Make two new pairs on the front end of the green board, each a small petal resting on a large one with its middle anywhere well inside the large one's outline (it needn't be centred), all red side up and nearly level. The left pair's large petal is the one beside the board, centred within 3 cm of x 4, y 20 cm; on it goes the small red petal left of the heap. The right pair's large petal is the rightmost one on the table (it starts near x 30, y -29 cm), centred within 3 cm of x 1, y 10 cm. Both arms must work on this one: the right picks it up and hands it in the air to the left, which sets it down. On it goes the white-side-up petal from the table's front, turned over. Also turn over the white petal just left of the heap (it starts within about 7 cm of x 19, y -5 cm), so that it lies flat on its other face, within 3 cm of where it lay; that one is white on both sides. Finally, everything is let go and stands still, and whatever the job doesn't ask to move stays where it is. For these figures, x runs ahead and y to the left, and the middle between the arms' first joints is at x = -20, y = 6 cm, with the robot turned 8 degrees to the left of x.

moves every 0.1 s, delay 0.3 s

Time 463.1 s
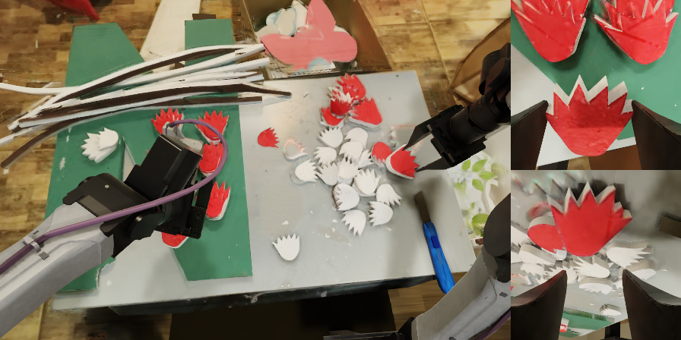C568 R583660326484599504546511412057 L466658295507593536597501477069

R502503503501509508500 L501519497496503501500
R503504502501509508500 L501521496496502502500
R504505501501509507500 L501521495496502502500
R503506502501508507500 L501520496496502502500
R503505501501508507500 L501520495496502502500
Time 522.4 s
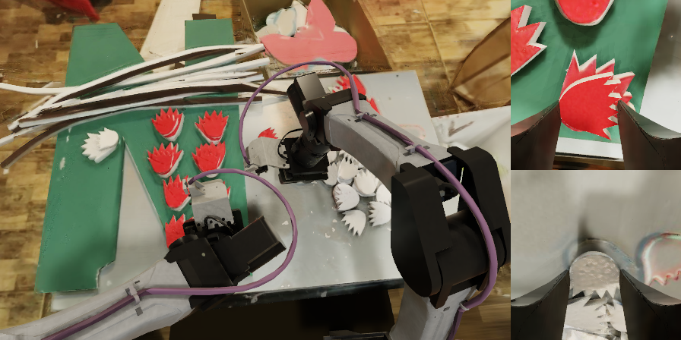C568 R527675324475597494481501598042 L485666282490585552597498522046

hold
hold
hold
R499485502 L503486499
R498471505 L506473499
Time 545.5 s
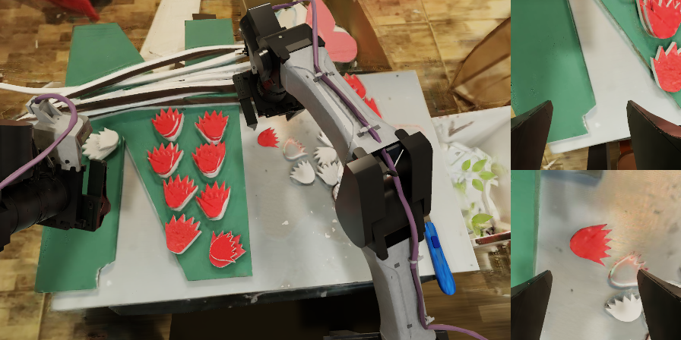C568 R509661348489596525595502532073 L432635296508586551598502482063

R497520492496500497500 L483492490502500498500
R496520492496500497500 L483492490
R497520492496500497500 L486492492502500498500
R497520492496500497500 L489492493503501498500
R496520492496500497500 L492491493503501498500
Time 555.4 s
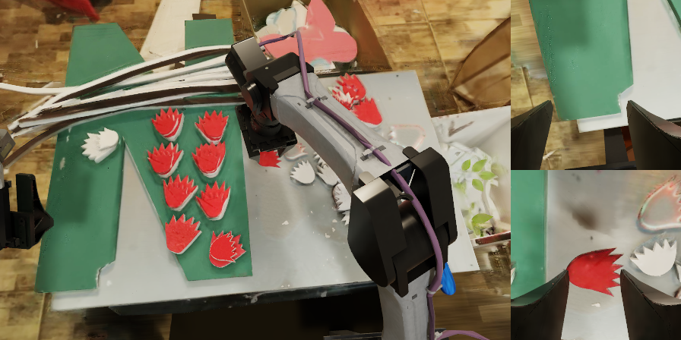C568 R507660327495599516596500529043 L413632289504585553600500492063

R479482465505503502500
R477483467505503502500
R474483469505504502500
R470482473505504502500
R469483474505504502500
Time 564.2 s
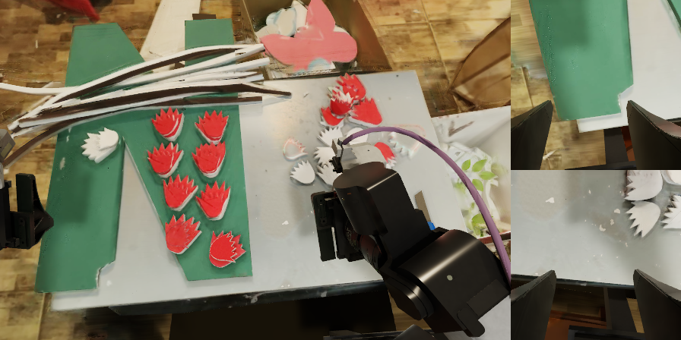C568 R538639286489585552598500521066 L413632289504585553600500492063

R508502500501496501500
R507502501501497501500
R507502501501497502500
R507502501500497502500
R506502500500497501500
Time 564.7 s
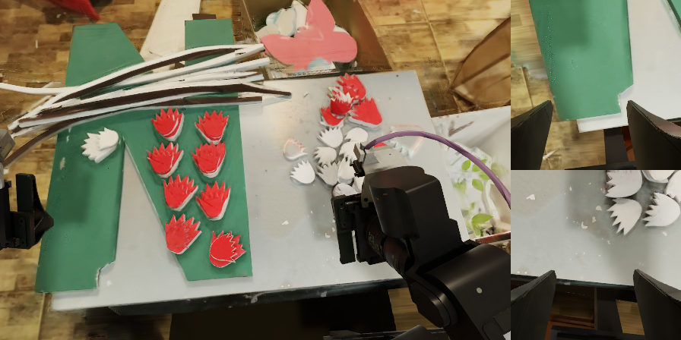C568 R544639286489583554598499522066 L413632289504585553600500492063

R503501501500497501500
hold
R500502501
R499502501
R499502501
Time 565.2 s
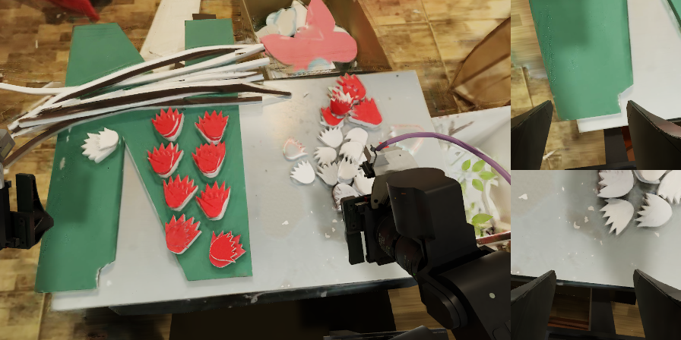C568 R547639286488583555597499523066 L413632289504585553600500492063

hold
hold
hold
hold
hold
hold
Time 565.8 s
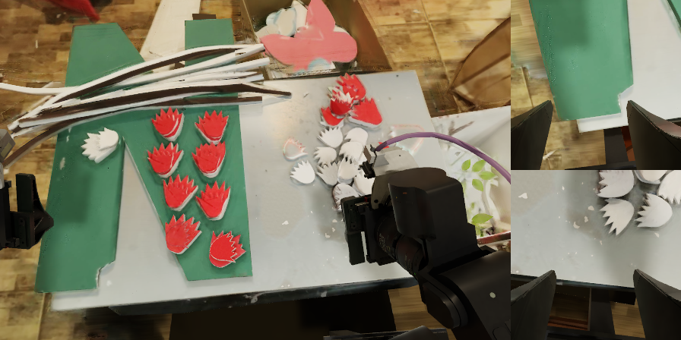C568 R547639286488583555597499524066 L413632289504585553600500492063

hold
hold
hold
hold
hold
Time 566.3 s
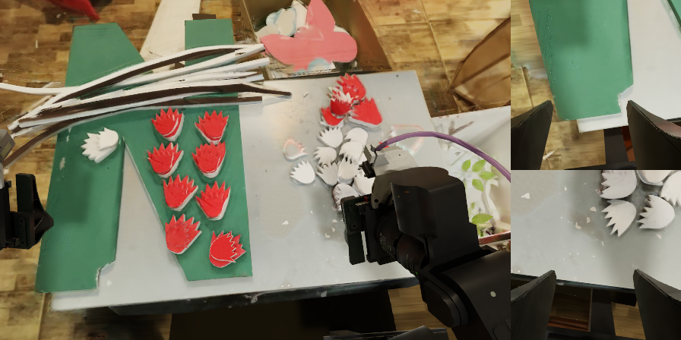C568 R547639286486583554597500525066 L413632289504585553600500492063

hold
hold
hold
hold
hold
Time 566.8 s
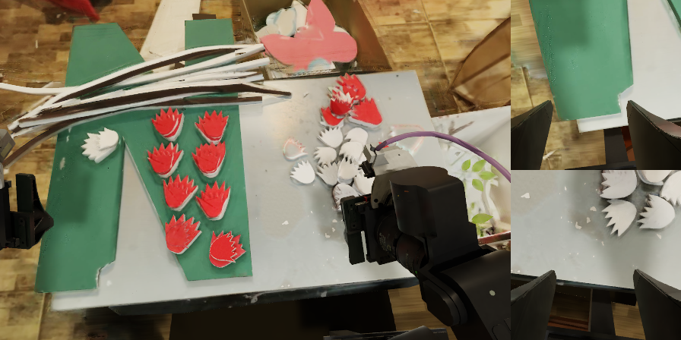C568 R547640286486583554597500525066 L413632289504585553600500492063

hold
hold
hold
hold
hold
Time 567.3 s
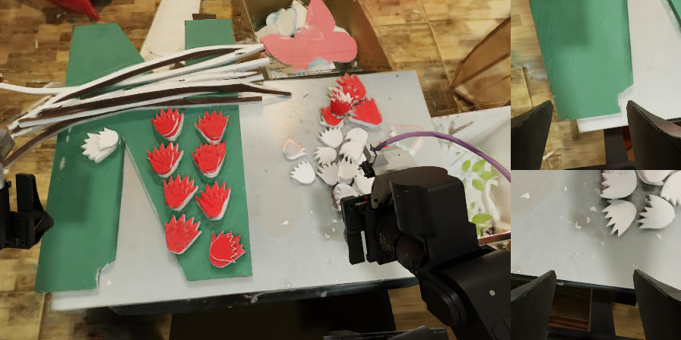C568 R547640286486583554597500525066 L413632289504585553600500492063

done
